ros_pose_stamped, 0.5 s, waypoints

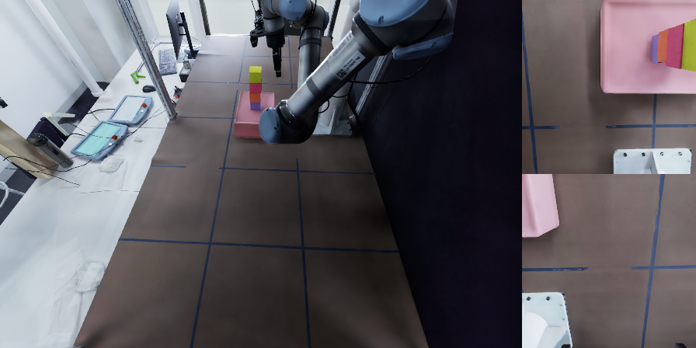R 305 -287 330, -44 1 -90, -2 -100 0, 87. L 330 132 400, -17 0 -99, -2 -100 0, 87. Camera 380 1057 921, 2 -57 -82, -100 -4 0
right_pose: {position: {x: 0.3050, y: -0.2871, z: 0.3298}, orientation: {x: -0.974, y: 0.009, z: 0.227, w: 0.000}}
right_gripper: {position: 0.0873}
left_pose: {position: {x: 0.3302, y: 0.1325, z: 0.3999}, orientation: {x: -0.996, y: 0.009, z: 0.086, w: 0.001}}
left_gripper: {position: 0.0869}

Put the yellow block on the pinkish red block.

finished: true
